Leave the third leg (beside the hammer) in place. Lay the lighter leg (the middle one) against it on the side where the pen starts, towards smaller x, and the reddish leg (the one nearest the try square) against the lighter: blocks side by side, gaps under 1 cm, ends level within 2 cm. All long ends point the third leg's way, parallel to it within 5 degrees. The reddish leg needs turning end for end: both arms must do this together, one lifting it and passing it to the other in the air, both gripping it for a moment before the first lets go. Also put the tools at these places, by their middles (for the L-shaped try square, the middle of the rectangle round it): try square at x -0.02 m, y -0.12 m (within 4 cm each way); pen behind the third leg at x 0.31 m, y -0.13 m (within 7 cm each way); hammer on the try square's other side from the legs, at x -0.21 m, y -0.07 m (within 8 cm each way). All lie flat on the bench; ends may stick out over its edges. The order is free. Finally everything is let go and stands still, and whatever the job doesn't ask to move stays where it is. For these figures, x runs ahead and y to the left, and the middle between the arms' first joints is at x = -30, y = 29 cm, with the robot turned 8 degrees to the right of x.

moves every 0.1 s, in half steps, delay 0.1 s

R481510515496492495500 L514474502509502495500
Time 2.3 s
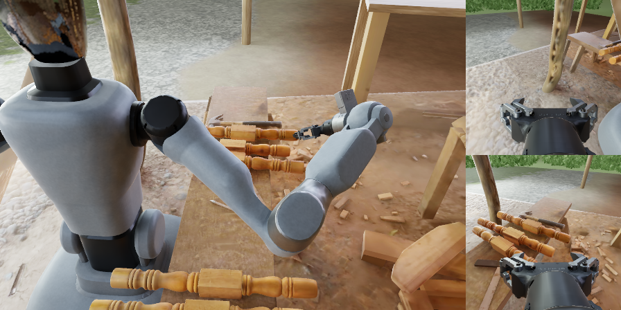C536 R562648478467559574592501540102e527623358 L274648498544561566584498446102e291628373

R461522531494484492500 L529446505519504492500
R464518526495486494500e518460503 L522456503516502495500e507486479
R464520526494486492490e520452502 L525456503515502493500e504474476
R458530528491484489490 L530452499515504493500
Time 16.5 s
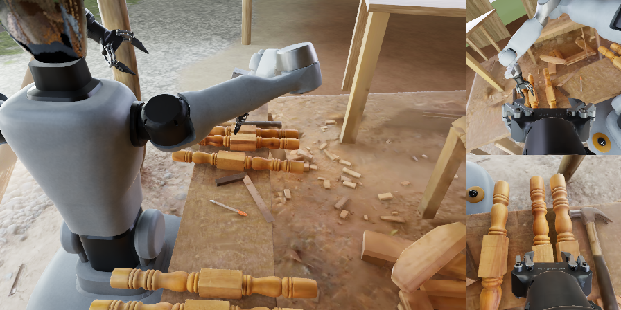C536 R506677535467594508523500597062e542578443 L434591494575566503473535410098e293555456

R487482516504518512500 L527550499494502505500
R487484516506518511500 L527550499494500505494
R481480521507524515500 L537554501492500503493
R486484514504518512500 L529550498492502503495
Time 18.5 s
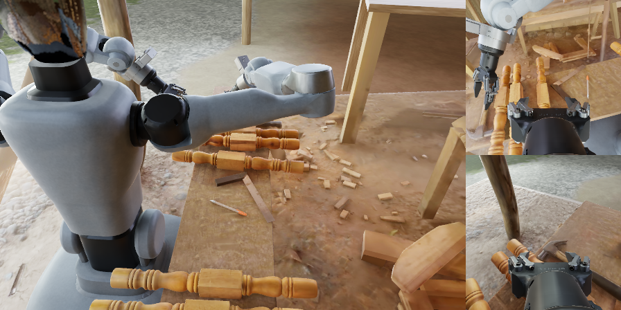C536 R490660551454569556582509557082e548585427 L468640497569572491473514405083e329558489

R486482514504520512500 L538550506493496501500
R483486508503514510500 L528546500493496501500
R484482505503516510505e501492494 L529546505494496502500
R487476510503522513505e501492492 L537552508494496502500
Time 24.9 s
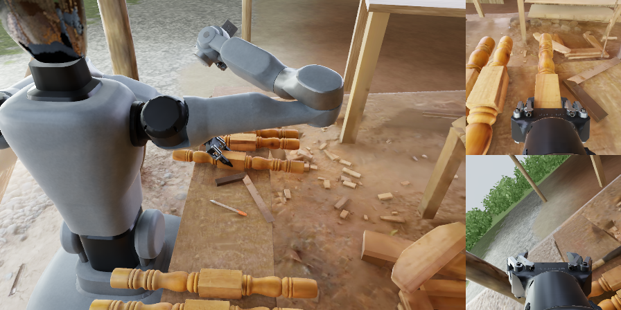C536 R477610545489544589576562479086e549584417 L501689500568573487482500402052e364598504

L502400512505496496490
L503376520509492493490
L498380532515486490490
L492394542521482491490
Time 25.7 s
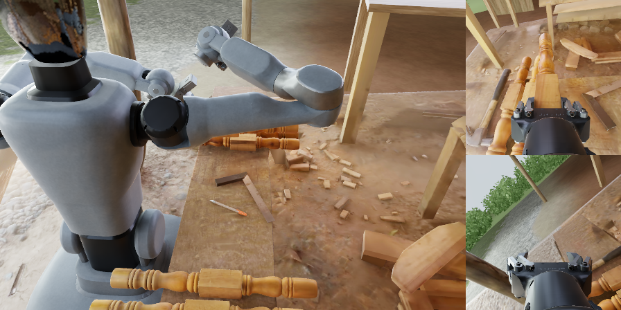C536 R477610545489544589576562479086e549584417 L494658516570569520505523403052e353583503

L488430546524480491490e489460493
L486430547524480491490e494454492
L484432551525480490490
L483438549525480490490
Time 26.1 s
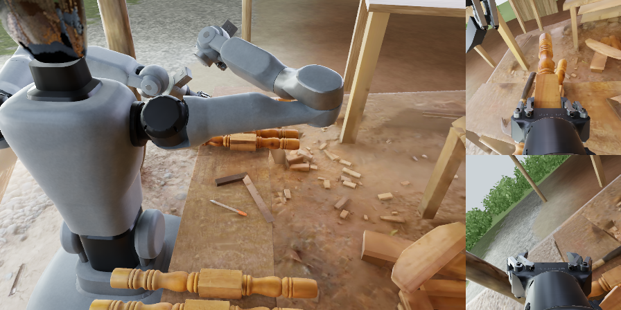C536 R477610545489544589576562479086e549584417 L489647526567561542521539410052e351578502

L483440549524480488490
L486440547526480487490
L486442550527480486490e507494499
L485448548526480484490e508502501
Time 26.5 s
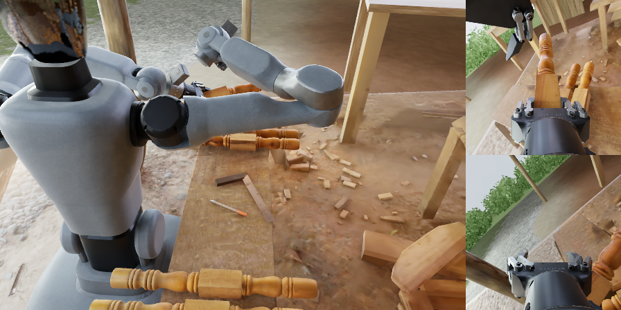C536 R477610545489544589576562479086e549584417 L484637537562547563538552423052e351578502

L483454549526480484490
L483456549528482483490
L483462549529482482490
L480462552529480482490e512558508
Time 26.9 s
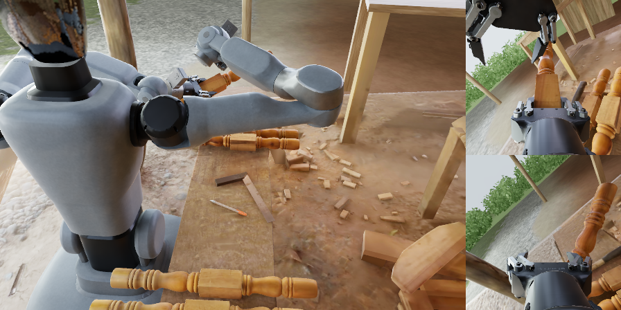C536 R477610545489544589576562479086e549584417 L480629547556526578554561442052e354583502

L480466552528480480490e512568508
L482468548525480480490
L489474532516488488490
L493478526514490492490
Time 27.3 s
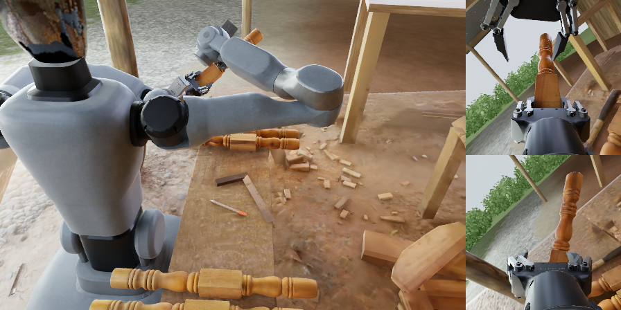C536 R477610545489544589576562479086e549584417 L476626555548508588566563459052e357592504

L490470529517490489490e507536502
L490474529517490489490e503540500
L487480526513490490490
L495478517508494491490
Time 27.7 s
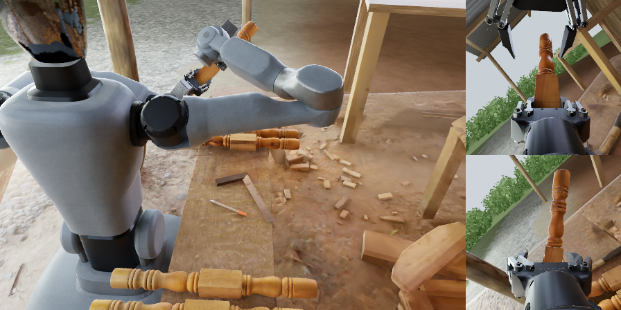C536 R477610545489544589576562479086e549584417 L474623560542496591572563470052e358598504

L496480511508496494490
L496478511508496494490
L496480514508496494490e500520500
L496480511508496494490e499522498
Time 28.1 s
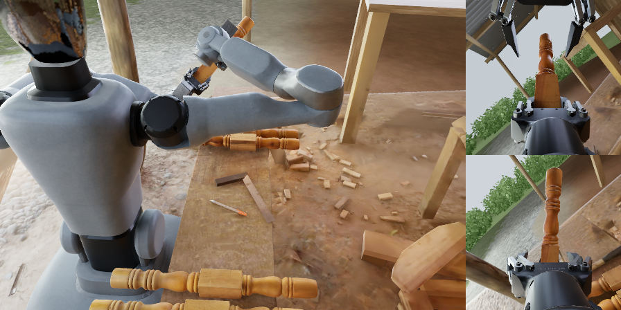C536 R477610545489544589576562479086e549584417 L473622561539492591574562474052e360600504

L493480513508496494490
L493476513508496494490
L496480508506496495490
L500486503
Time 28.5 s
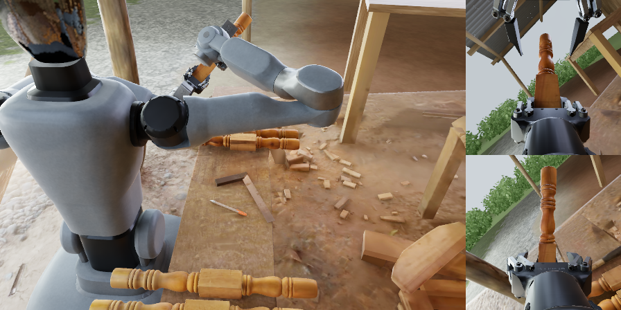C536 R477610545489544589576562479086e549584417 L472621563537488592576562478052e360603504

L503486500
L501484502
L500484503
L498484501
L498484501
L498484501
R497514522 L500484500
R494528543 L500484500
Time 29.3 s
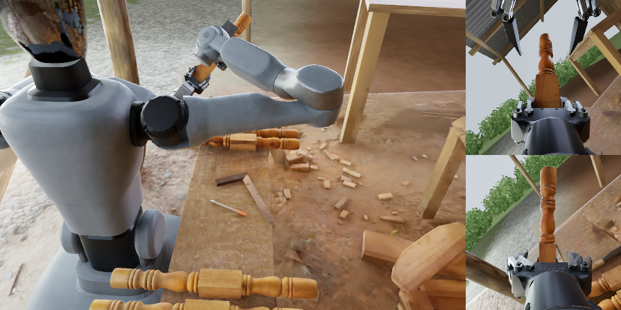C536 R477609547489543590576562480086e549583419 L472621563536487592576562479052e361603504

R493542549497500502500 L501486502
R495540545 L500486503
R499532537 L501488502
R498526530 L501488502
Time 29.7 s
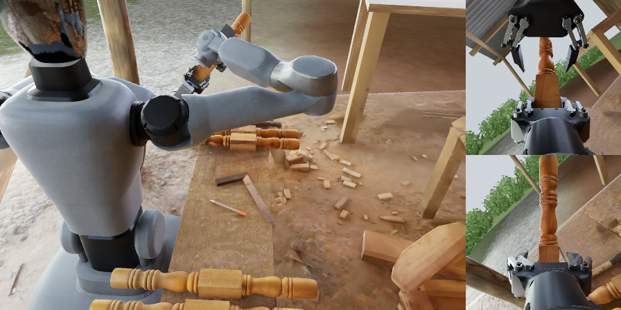C536 R475615556488544589575563479086e547581426 L472621563536487592576562479052e361603504

R501518517 L501486502
R500514513 L500488500
R500514516 L500488500
R498514514 L500486500
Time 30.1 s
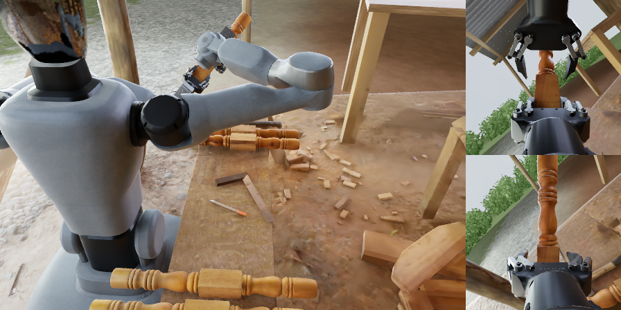C536 R475618559488544589575563479086e547580429 L472621563536487592576562479052e361603504

R500514513 L500488500
R499512511 L501488502
R500512510e499512511 L501486502
R500510510e500512510 L500486500
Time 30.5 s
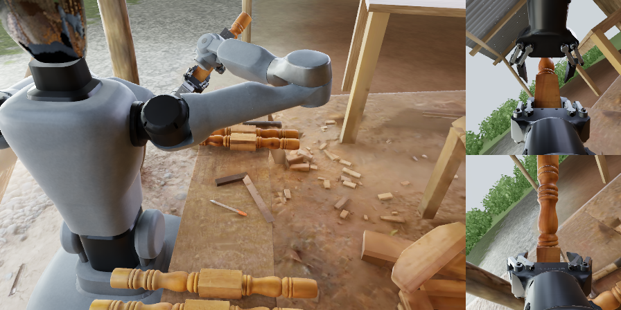C536 R475620562488544589575563479086e546580432 L472621563536487592576562479052e361603504

R500508510 L500488500
R499506506498498501460 L501488502
R500502503500498500460 L501486502
R501500502500500500460 L500486500
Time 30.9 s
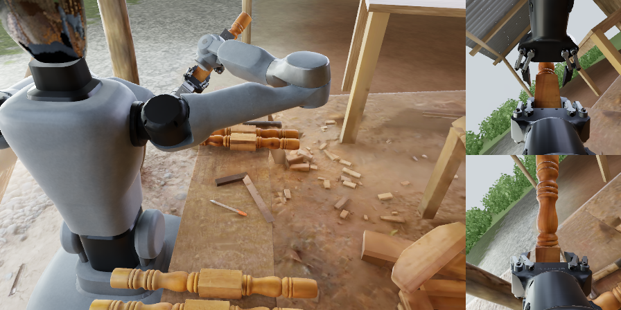C536 R474621563488545589575563479057e546581433 L472621563536487592576562479052e361603504

R503500500500500500460 L500488500
R500500500500500500460 L501488502
R500500500500500500460 L501488502
R501500502500500500460 L501488502
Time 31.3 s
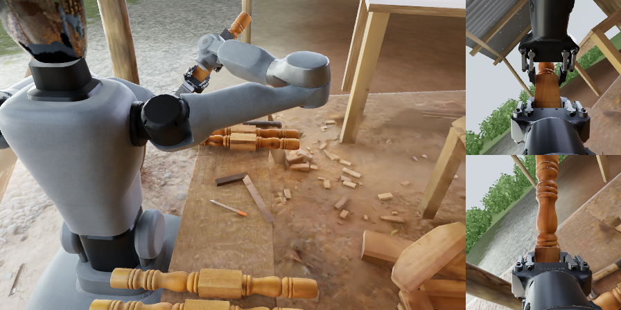C536 R474621563488545589575563479052e546581433 L472621563536487592576562479052e361603504

L501488502
L501488502
L500488500
L500490500
L502490499
L502492499
L500492500
L500492500
L502492499
L502492499
L502492499
L502492499
L502492499
L502492499500502497539
L500492497500502497539
L497500500498500501533
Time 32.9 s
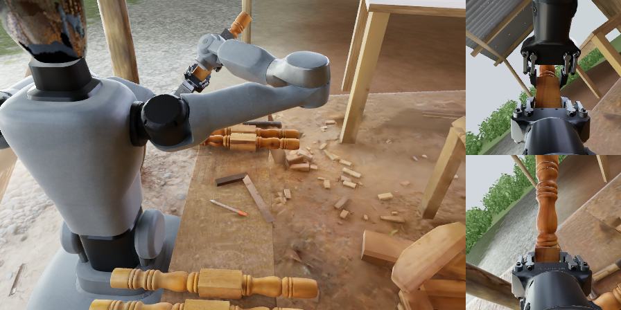C536 R475622563488546588575562478052e546581433 L473616563537484592577560479076e360603504

R498490501 L496520501497498505514
R498486501 L497526500497498505500
R498486501 L498528501495500504500
R498490507503498498490 L493516488493500513500
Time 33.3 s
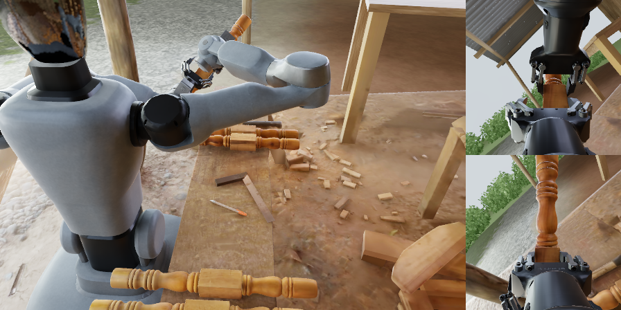C536 R475623563488546588575562478052e546581433 L472615563536484592578560480089e359600504

R497492512502496496490 L488504476490500523500
R495496517502494496490 L480484459487502526500
R501502520502492493490 L470476452486504527500e452446497
R507506515502486486490 L457474452485504522500
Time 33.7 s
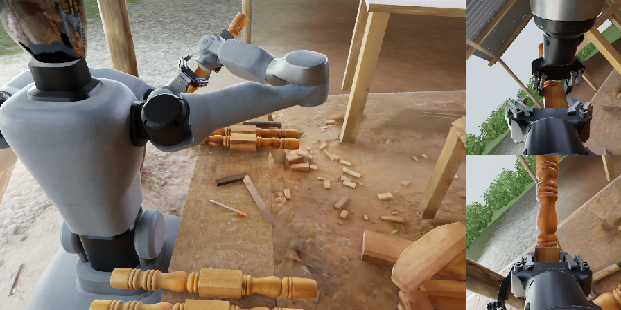C536 R475624565486546587578559481052e545580434 L468610557538496592567570476090e354594503

R499500506501478482490 L453484453483504521500
R500492503501486489490 L469498468488504514500
R507488505504488489490 L465502472487504510500e468430485
R501492502502480483490 L446512471480502513500e453412476
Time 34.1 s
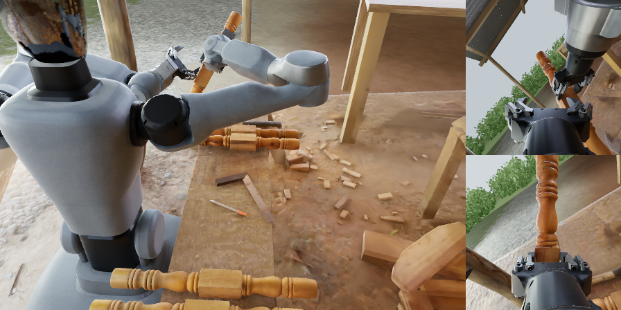C536 R475625565479549585586550492052e546580433 L461606550540507591561573468090e344583501

R504492502502484486490 L452496475487502510500
R507488505503486488490 L450506476485502507500
R502490503503482485490 L437516476479502506500e436440461
R502492503502482486490 L440508479484502502500e442428456
